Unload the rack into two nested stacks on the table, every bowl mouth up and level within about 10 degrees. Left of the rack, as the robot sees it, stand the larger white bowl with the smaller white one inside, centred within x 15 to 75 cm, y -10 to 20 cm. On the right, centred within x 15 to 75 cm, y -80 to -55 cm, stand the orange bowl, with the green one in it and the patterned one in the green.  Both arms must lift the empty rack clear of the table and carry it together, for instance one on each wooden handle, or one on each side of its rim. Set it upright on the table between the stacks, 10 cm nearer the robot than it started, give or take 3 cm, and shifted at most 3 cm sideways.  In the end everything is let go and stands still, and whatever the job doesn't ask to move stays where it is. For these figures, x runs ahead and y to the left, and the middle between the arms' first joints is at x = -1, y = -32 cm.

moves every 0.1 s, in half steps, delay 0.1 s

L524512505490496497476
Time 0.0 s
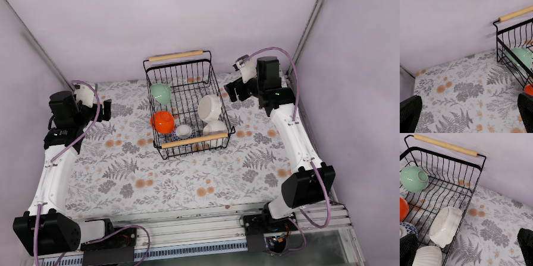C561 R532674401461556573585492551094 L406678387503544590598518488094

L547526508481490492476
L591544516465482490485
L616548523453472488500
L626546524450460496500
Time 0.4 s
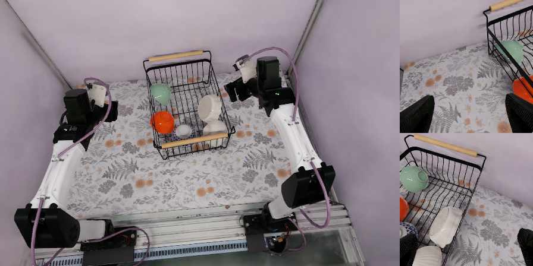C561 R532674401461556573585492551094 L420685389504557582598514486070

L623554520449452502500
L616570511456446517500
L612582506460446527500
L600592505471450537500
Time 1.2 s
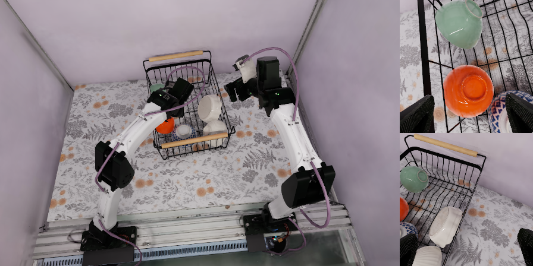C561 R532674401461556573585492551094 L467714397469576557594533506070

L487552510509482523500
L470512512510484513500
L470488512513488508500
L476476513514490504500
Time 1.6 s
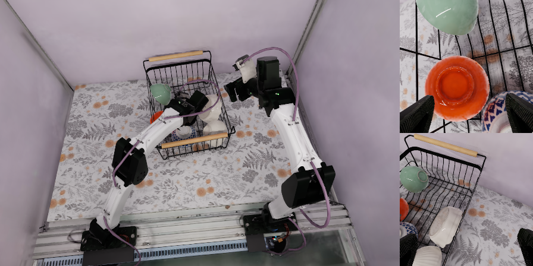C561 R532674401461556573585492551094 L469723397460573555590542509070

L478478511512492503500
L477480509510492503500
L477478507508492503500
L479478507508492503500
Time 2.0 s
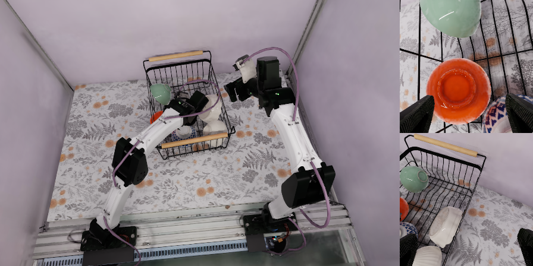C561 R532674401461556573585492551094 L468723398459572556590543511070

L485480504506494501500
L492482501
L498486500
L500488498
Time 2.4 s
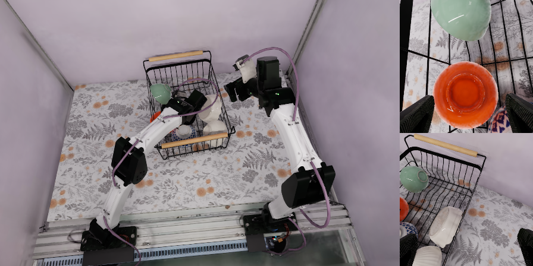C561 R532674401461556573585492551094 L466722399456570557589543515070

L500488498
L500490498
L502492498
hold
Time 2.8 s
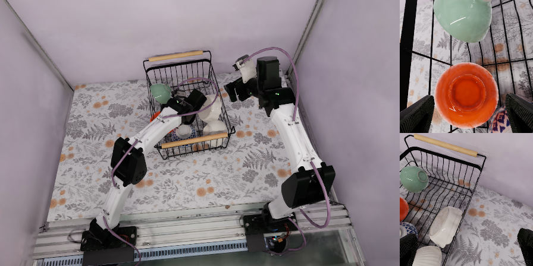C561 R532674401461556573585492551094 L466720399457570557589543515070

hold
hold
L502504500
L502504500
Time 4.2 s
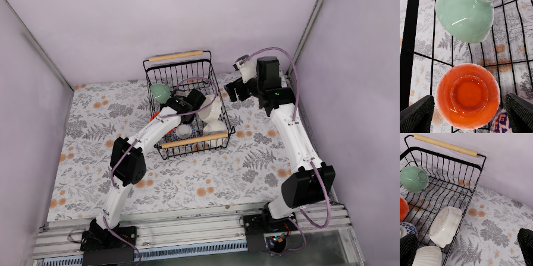C561 R532674401461556573585492551094 L464722400456570557589543516070

L480568514493502507500
L487566508493502507500
L491560507493502505500
L497542508496502503500
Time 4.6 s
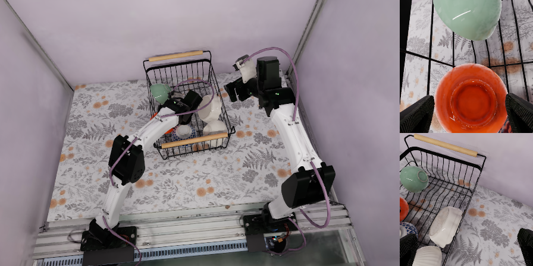C561 R532674401461556573585492551094 L461726401455570556588544516070

L497540506496502503500
L496540501493502505500
L496540499493502505500
L494540499491502505500
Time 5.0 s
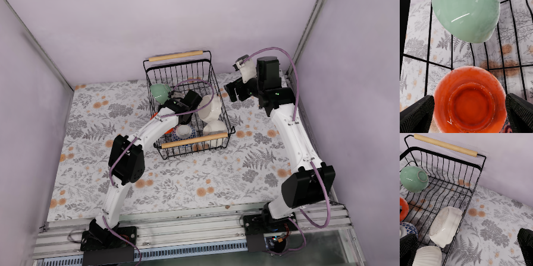C561 R532674401461556573585492551094 L462726401455569557588544517070

L494540499491502505500
L494536499493502505460
L496532499494502503460
L500522500496502501460
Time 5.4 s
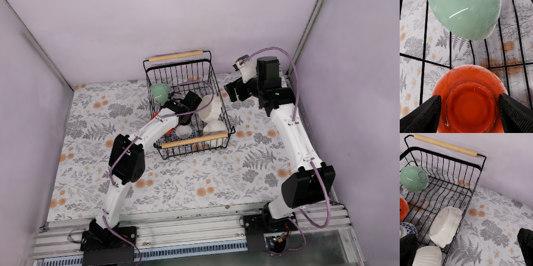C561 R532674401461556573585492551094 L461729402455569556588545515046

L500516498496500501460
L504500502499500496460
L509486509500500488460
L518468514501500480490
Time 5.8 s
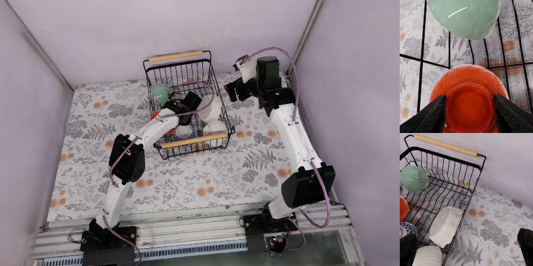C561 R532674401461556573585492551094 L461729402455569556588545515047

L528450520502500470490
R488498484502502516460 L538432517504498454490
R476498469502504531460 L550416506505494442490
R456492446503504555467 L552392486502488424490
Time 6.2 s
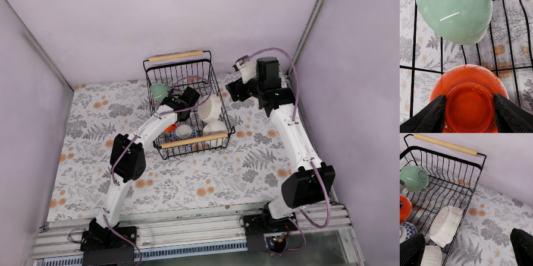C561 R532679399461558572586496550055 L464728404464577553593534514047

R438462430511506576491 L556376475498484407490
R421436420514502595494 L555368461493480394490
R414424419513500606500 L556350453490480388490
R413424420506492612500 L563322448489480380490
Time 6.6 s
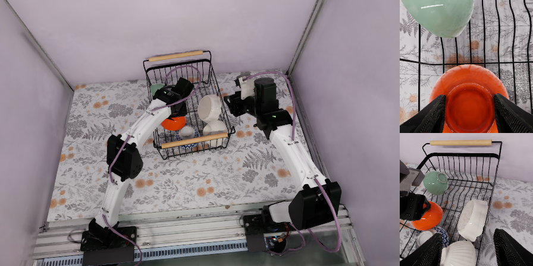C561 R524682386447544573585526546047 L469723402491589544598499522047

R413428420500486613500 L570306444488480373490
R417432423495480606500 L576304441482484371490
R423430424493476602500 L578306437476488372490
R438426434495478586500 L580316438471494375490
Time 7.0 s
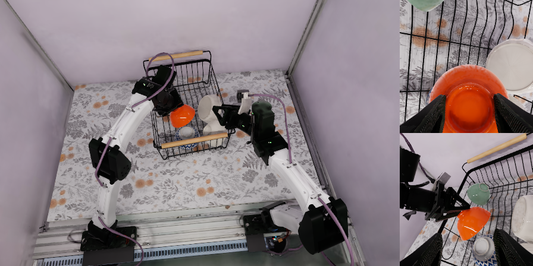C561 R512681374429519567561564546047 L475706396533588536582455536047

R451428443497478572500 L582320440471500379490
R471430462502486551500 L575332445475506394490
R485440476506490533500 L567334448482510407490
R496452485507494521500 L554348458495510431490
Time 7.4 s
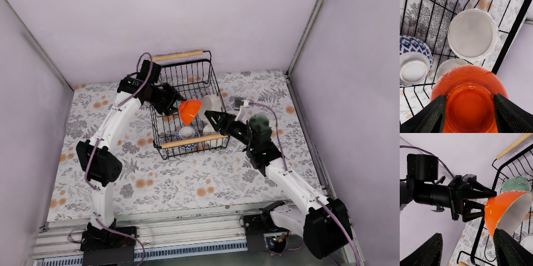C561 R506677368422503562539580545047 L482697392565572523555434551047

R497462490508496513500 L539366465504510450490
R499470490509498509500 L528378469510508465490
R499476492507498507500 L520388472514508471490
R499480492507498505500 L516392472515508476490
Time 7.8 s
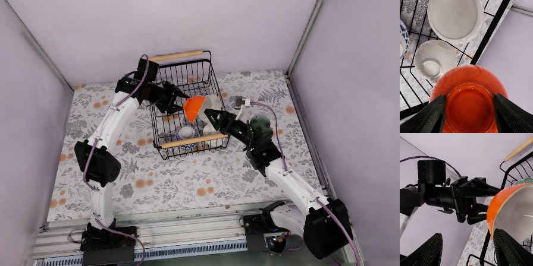C561 R506674368421499562536581547047 L485694391573565519547431555047

R499486494506498503500 L515392474515508476490
R499494496 L513398475517508478490
L511414479514506482490
R498504500 L507438489512504487490
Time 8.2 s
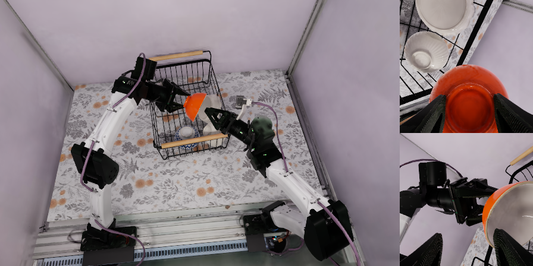C561 R506672367421496561534580550047 L486684388579558520542425551047

R498504500 L506470497507502495490
R500504500 L504500502
R500504502 L501520504
R500504502 L501524504496500503490
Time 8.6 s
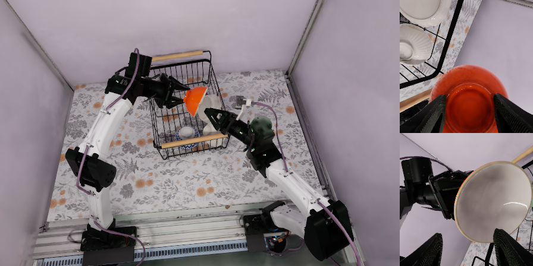C561 R505672367421496561534580550047 L487677387581554522540421547047

L501524504496500503490
L501524504496500503490
L501524504496500503490
L501524504496500503490
L501522504
L501522504
L500518502
L500510500
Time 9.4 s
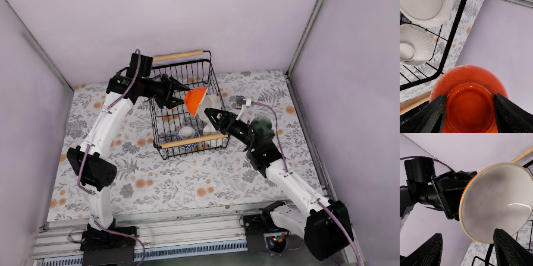C561 R505672367421496561534580550047 L487679388581555521540422548047

hold
hold
hold
R482502514
R467500524498498498500
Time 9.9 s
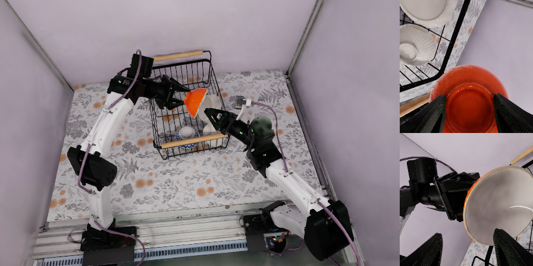C561 R505672367420496560534580550047 L487680388581555521540423549047

R467496524
R470478528504500499500
R479460526508502501500
R477460525510502501500
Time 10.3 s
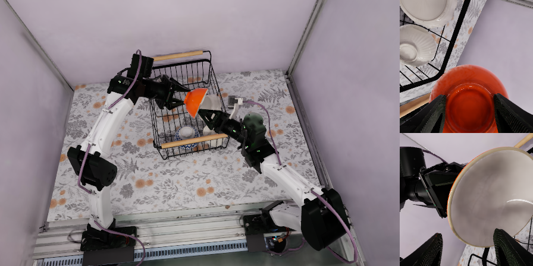C561 R499675370419500558534581547047 L487680388581555521541422548047

R483470520508502499500
R488478519506504499500
R490474517506504501500
R488472519508504501500
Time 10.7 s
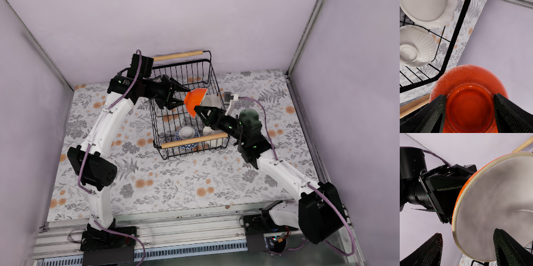C561 R496675372418501558534581548047 L487680388581555521541422548047

R486474518506504501500
R488476519506504501500
R488472517508504503500
R494472515508504503500
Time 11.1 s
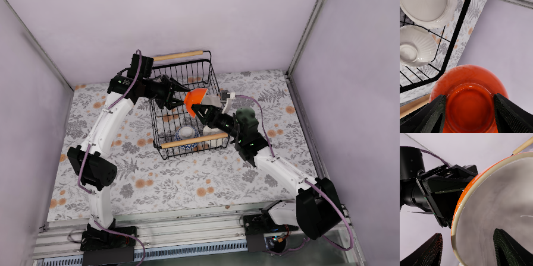C561 R494675374418502558535581547047 L487680388581555521541422548047

R497472512508504503500
R501470510510504503500
R501466508510504503500
R501466508510502503500
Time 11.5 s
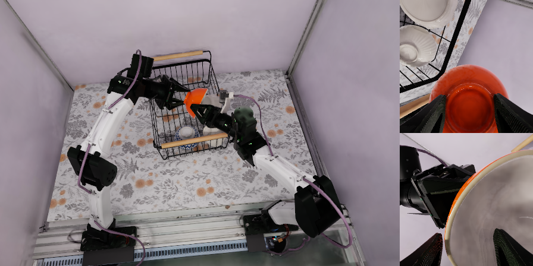C561 R494676374418503558535581546047 L487680388580556521541423549047

R501466508510502503500
R499470506508502503500
R501482504506502503500
R502494502
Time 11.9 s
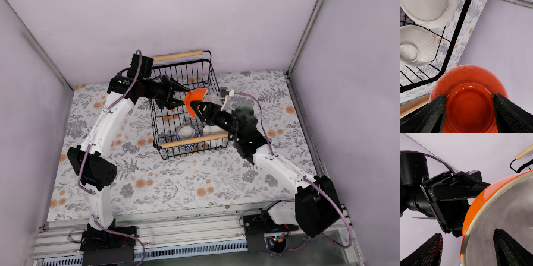C561 R494672375419499558535580549047 L487680388580556521541423549047

hold
hold
hold
R500504500
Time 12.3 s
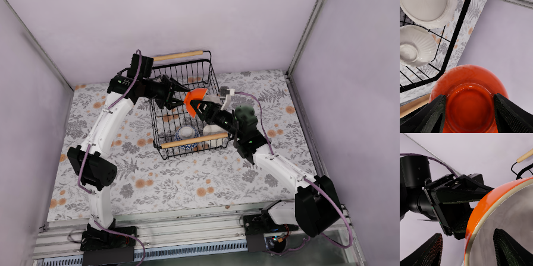C561 R494671375419498559534580550047 L487680388581555521541422548047

R500504500
R500506500
R500506500
R500504500
R500504500
R500504500
R500504500498500498460
R500504500498500498460
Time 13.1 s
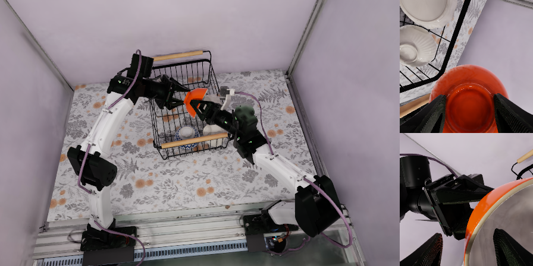C561 R494671375419498559534580550031 L487680388581555521541422548047

R500504500498500498470
R498502500498500500494
R498502498498498500495
R498502498498498500495
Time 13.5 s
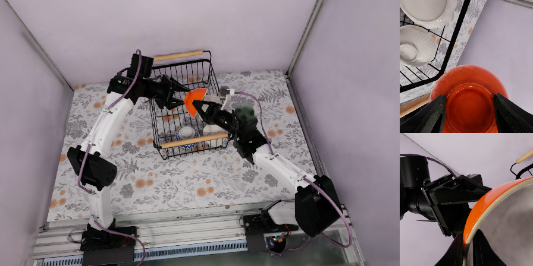C561 R494671375419498559535580550006 L487680388581555521541422548047

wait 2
L498500500500500500524
L498500500500500500524
R515510510502506486495 L481496506504500502523
R532506518509512475495 L464494512507500507500
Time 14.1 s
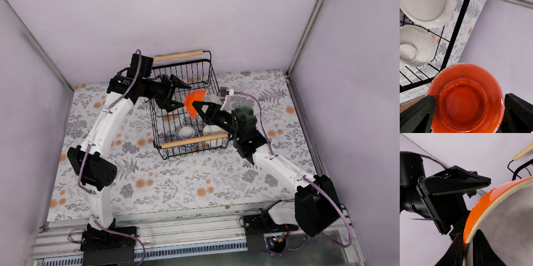C561 R494675376419503559537581546006 L487679388581555521541422548069

R563504526518520452495 L456510527526502521500
R591496530527526433495 L449536540540502537500
R616484521532526419495 L455574553552504555500
R628478504534522410495 L460592559562504568500
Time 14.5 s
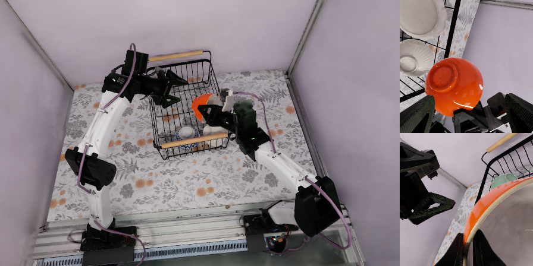C561 R503683379428525565561567542006 L483677392576557530548419532069

R638486479527512401495 L465600570571506579500
R643500466518506391495 L466592574579508589500
R643514452508496390495 L470574575583512591500
R640524441500490391495 L468564577581512593500
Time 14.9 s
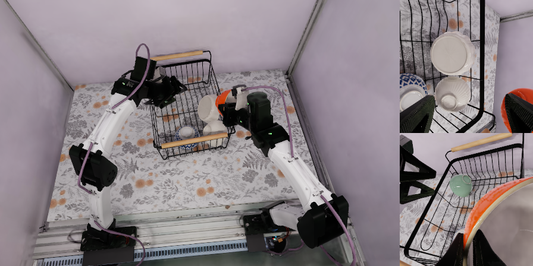C561 R522682377448549570586529543006 L480693400556569546576435505069

R638536431491480394495 L461558582578510599500
R639544425485472393495 L457554585576508602500
R630552426479464399495 L457562587569506608500
R622558431476458404495 L457576585561502608500
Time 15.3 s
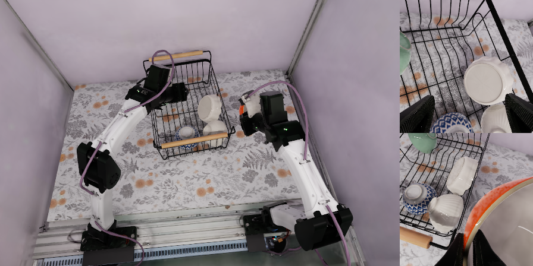C561 R541690368472574561586491550006 L478698409532567567595475481069

R610576443467450411495 L455592587552496615500
R604594457460444414495 L453606585543492620500
R588614477459446426495 L451604583537488622500
R574626491461448439495 L452594577531484621500
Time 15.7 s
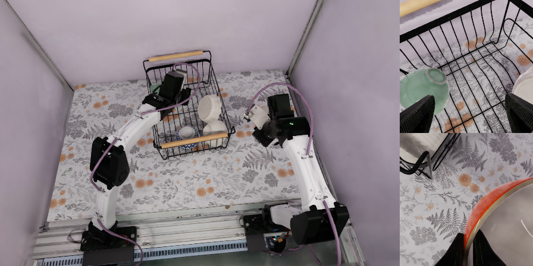C561 R556705361494592538561473575006 L475713422498557582591535478069

R552642501471462456495 L448578574526480614500
R539650513483474472495 L446556574523478606500
R527622526498486482495 L444536563518480579500
R520590535509492489495 L441528551513482556500
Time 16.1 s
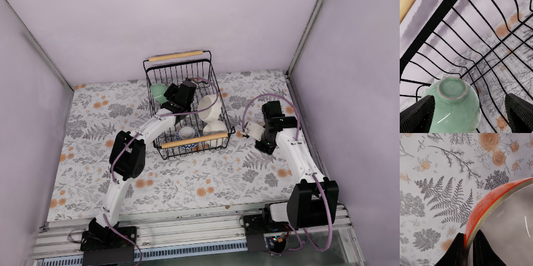C561 R560727358502598521547480586006 L472723432475543587569570485069

R517542540515498494495 L450516530508484535500
R514514536517500496495 L459506519507486521500
R513500524513502496495 L462504511504486513500
R512498514509502495495 L465512506503486510500
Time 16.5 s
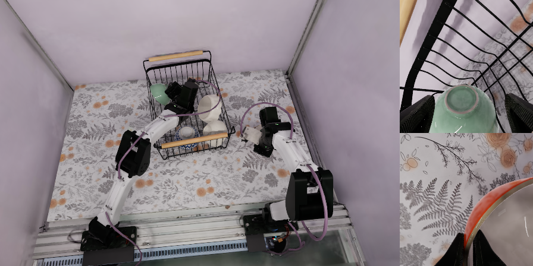C561 R561732363502596526545475586006 L471723435470537588561579488069

R511500505504502497495 L467516504501486508500
R512502502 L467518504501486508500
R510502499 L471520504501488506500
R508500499 L478518501499492504500
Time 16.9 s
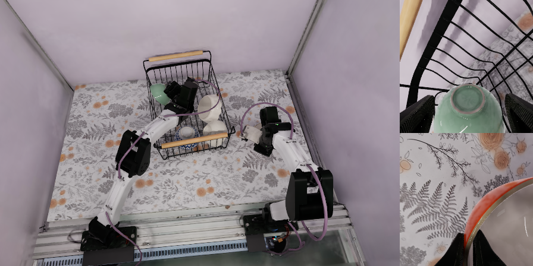C561 R562733363503596527545474586006 L468724435466535587559580491069

R504498501 L488510500
R502494502 L498504498
R502494502 L502504496
R500496500 L504504497
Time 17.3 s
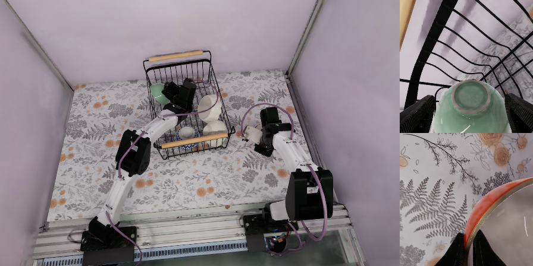C561 R563733363504596527545474585006 L466725436463535586559581493069

R500496500 L504504497
R498496500 L504506497
R500496500 L504506497
L504504497
L504504497
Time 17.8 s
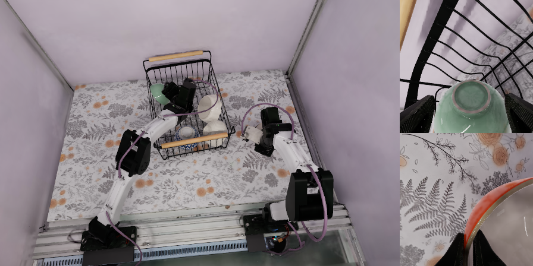C561 R563733363504596528545473585006 L466725436463535586558581493069

L504502497
L504500499
L504500499
L504496499
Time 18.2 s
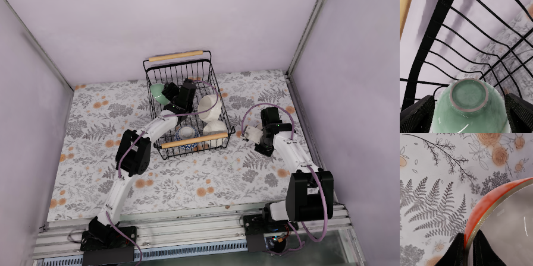C561 R563733363504596528545473585006 L466726435463535586558581492069

L504498499
R498514500 L497506510501502496500
R498530500 L487516521503504494500
R498542500 L480522528505504493500
R498548502 L473528535505502491500
R497544506 L467532536503500492500
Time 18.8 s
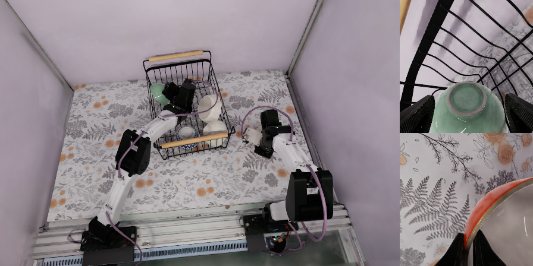C561 R563737362504596528545473585006 L466726437466535587561579492069

R497544510 L469534534
R497542508 L478526528
R497538508 L487510525
R497530508 L491496521506502497500
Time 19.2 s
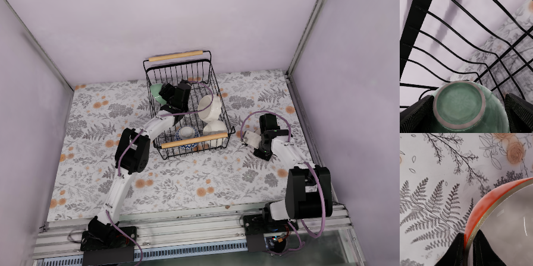C561 R563741362504596528545473585006 L462732439466537586561579491069

R497524508 L492494519506500499500
R497518506 L490494519
R498516502 L490498517
R498516500 L490498515
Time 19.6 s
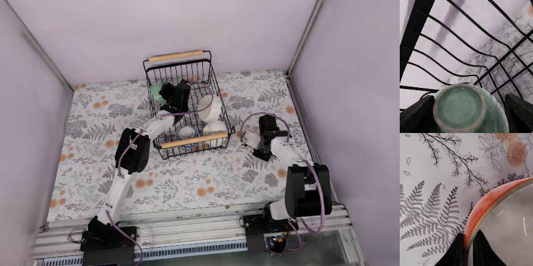C561 R563743363504595530545472585006 L462731440466536587561578491069

R498516498 L490496513
R498516498496500499519 L493494509502500498460
R498514498496500499519 L495496505502500498460
R497486490498500500516 L500504502498502498460
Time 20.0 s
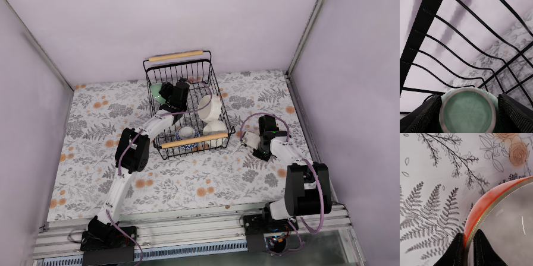C561 R563743364504595530545471585023 L461730443467533588562578494046

R497460477 L499512496496500501460
R494424467505502509523 L505500493493500507460
R495390461516504516523 L511490489492500513460
R486358466538508535515 L518472484493500511490
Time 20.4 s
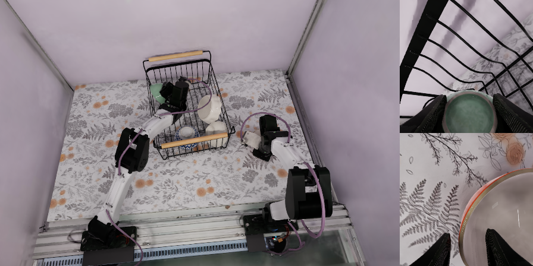C561 R563734361502593537546467582046 L461730443466534588562578493046

R476348467548508550500 L525454477495500507490
R449356475554504567500 L533438464497504492490
R424368482557496578500 L538422454499506476490
R394386495554486585500 L553406428494514449490
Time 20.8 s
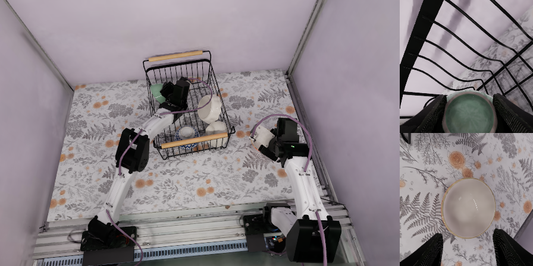C561 R561712360486577563558455568046 L461729441467537587562578490046

R376392507553478589500 L571390404491522424490
R363382517553470589500 L586380392488524404490
R354368520555466588500 L597378389485524393490
R353354512552460581500 L604380392480522389490
